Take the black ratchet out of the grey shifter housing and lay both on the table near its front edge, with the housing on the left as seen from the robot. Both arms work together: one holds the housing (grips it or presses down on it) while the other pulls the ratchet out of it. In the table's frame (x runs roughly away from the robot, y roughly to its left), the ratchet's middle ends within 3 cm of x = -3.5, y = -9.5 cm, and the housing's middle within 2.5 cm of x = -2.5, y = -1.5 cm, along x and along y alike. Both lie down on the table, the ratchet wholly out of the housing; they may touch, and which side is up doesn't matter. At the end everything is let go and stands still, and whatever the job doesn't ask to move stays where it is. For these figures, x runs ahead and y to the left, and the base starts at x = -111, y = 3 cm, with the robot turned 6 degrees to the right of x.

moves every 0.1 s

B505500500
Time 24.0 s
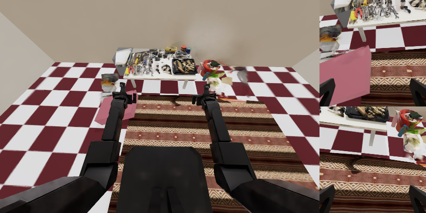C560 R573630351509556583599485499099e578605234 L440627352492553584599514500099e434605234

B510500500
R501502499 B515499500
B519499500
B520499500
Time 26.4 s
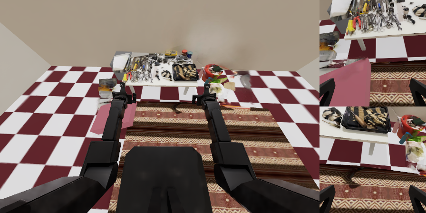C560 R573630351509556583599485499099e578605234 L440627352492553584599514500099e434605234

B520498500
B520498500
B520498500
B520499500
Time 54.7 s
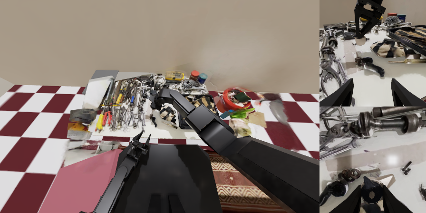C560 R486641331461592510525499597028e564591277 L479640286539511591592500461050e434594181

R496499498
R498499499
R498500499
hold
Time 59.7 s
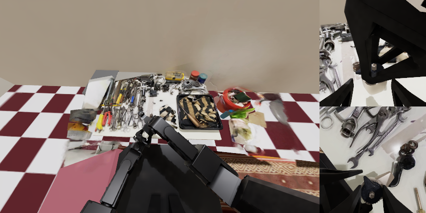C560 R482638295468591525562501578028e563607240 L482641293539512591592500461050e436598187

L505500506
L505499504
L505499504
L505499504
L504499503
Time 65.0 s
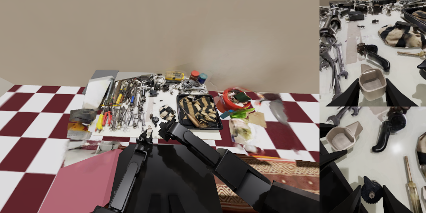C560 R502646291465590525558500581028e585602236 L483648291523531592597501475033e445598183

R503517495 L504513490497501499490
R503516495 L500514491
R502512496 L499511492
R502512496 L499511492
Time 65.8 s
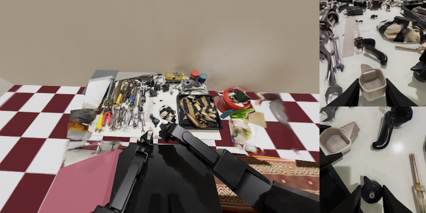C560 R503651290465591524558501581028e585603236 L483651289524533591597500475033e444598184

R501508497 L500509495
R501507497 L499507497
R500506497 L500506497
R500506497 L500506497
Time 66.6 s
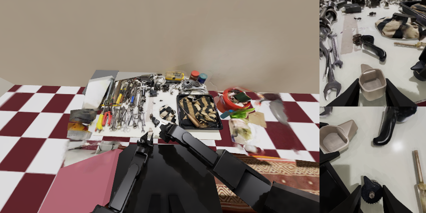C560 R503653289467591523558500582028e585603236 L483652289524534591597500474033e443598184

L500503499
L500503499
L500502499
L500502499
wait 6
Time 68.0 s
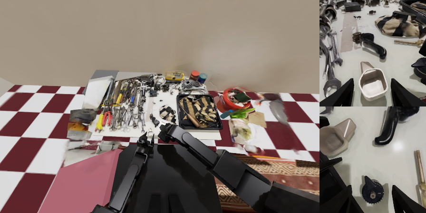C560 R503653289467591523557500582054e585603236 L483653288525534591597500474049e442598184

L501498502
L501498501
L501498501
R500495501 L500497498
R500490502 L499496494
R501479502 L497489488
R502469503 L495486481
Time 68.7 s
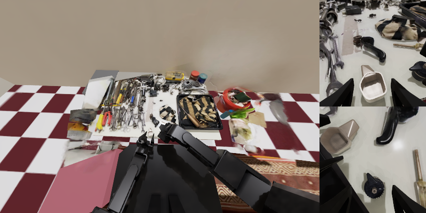C560 R503649288467592522556500583054e586602236 L483650287524533591597500474049e442596182

R506464503 L493484475
R514464505 L493482476
R522468505 L493477479
R526470505 L493476480
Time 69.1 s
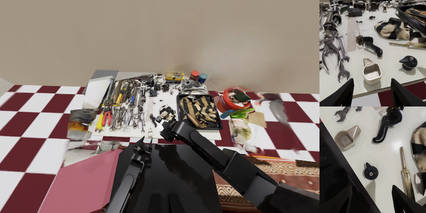C560 R508637288466592522556501583054e590601235 L481644278525534591597499474049e440591174

R522480504 L495482486
R514489504 L496489492
R508494502 L497493495
R510495502 L497493494
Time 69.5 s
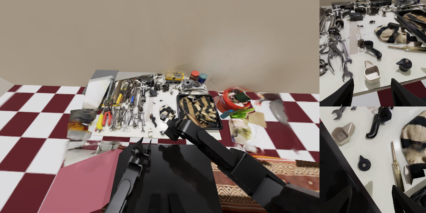C560 R512634289466591523557500582054e595599235 L480639276525533591597499474049e439588170

R512495502 L497495492
R510496502e512494505 L497496493
R506497501e509496505 L498497495
R504498500 L498499496
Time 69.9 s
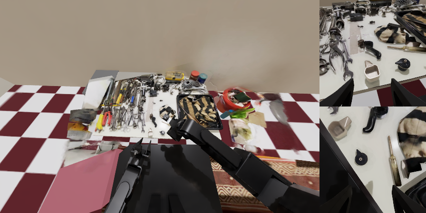C560 R515633288467592523557500582054e598597235 L480638275525533591597499474049e438587169

R500496502 L498500496
R500496502 L498500496
R500497502 L498500496
R500497502 L498500497
R501498502 L499500498
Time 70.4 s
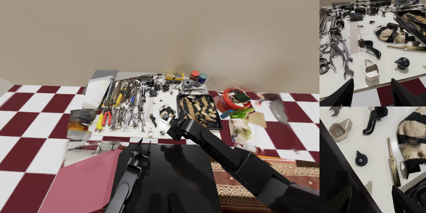C560 R515632289466591523557500582054e598597236 L479638274525534591597500474049e438587168

L499501499
hold
hold
hold
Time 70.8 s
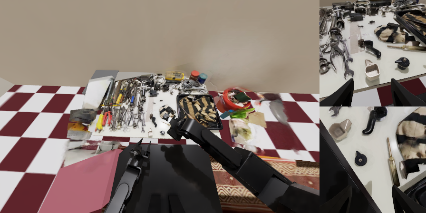C560 R515632289466591523557500582054e598597236 L479638274525534591597500474049e438586168

hold
hold
hold
hold
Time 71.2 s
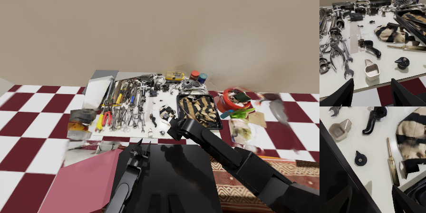C560 R515632289466591523557500582054e598597236 L479638274525534591597500474049e438586168

hold
hold
hold
hold
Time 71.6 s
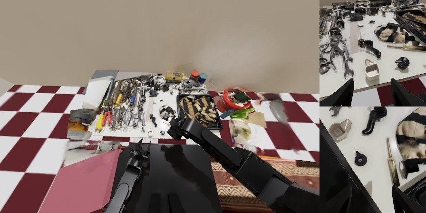C560 R515632289466591523557500582054e598597236 L479638274525534591597500474049e438586168

done
